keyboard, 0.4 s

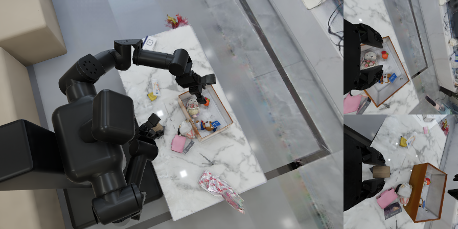R -77 1370 317, 37 86 37, 71 0 -71, 42. L 195 1285 495, 49 87 0, -1 0 -100, 63. Camera 1457, 0 96 28, 100 0 0

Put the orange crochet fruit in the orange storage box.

R> f4 w1 x7
